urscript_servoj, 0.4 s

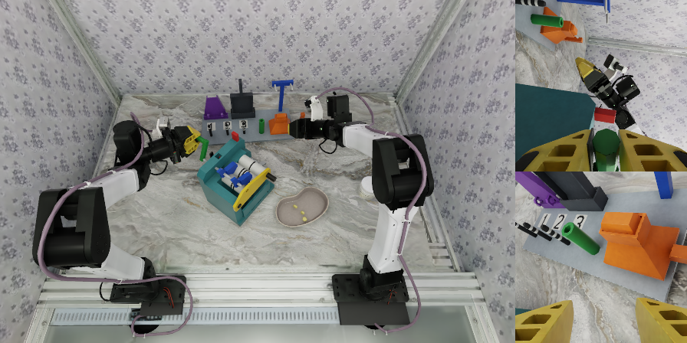R joints 9 117 76 -2 -36 7, 497 -126 101, 49 67 -56, 45 -74 -49, 40. L joints 1 89 41 32 61 -83, 381 176 209, 50 -85 -14, 18 -6 98, 15. Camera -112 -3 855, 50 1 -86, 0 -100 -1
servoj([0.1620, 2.0503, 1.3321, -0.0388, -0.6281, 0.1293]) # right
rq_move(145) # right
servoj([0.0234, 1.5556, 0.7230, 0.5605, 1.0713, -1.4453]) # left
rq_move(214) # left

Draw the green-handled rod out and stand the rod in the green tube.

rq_move(144) # right
servoj([0.1482, 1.6703, 0.8682, 0.4946, 1.1139, -1.3711]) # left
rq_move(255) # left
